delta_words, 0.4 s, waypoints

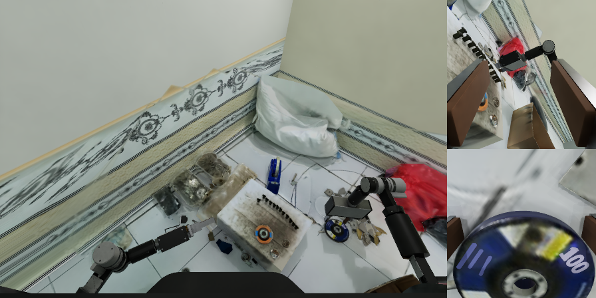R 491 922 394, 0 100 0, 99 0 -14, 74. L -52 693 294, 90 1 43, 19 -90 -38, 38. Base. Camera 941, -1 75 67, 100 1 0

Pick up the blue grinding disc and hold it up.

R right 8 near 15 cw 10 close 1 L right 0 tipaway 0 open 1 B500500500
